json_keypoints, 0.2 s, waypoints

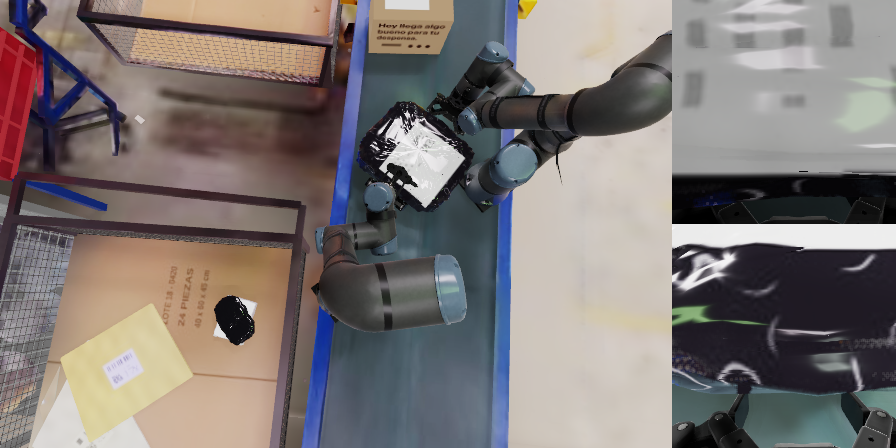R 243 -293 409, -13 47 -87, 96 27 0, 88. L 170 -20 404, 9 -34 -93, -96 -27 1, 87. Camera 14 310 1662, 14 -10 -99, -59 -81 0
{"right": {"points": [259.0, -348.8, 513.7, 191.7, -307.4, 408.5, 295.2, -278.1, 408.9]}, "left": {"points": [159.6, 20.8, 516.3, 118.6, -35.2, 404.7, 221.6, -5.8, 403.5]}}

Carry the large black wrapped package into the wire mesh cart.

{"right": {"points": [259.7, -348.2, 516.6, 192.4, -306.7, 411.6, 295.9, -277.3, 411.9]}, "left": {"points": [160.0, 20.6, 519.4, 119.1, -35.7, 407.9, 222.3, -6.3, 406.8]}}
